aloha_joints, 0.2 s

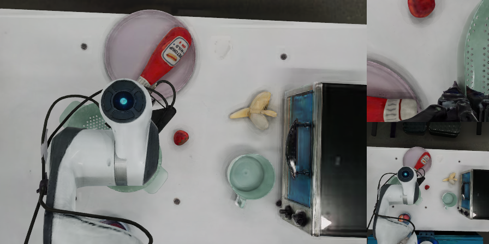R joints 27 22 -15 -123 14 142 130, 547 125 129, -7 5 -100, -79 61 8, 3. Camera 509 28 1066, 4 -3 -100, 2 -100 3
[0.468, 0.385, -0.264, -2.144, 0.252, 2.481, 2.272, 0.04]

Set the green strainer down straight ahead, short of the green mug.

[0.457, 0.352, -0.276, -2.207, 0.252, 2.511, 2.237, 0.00]
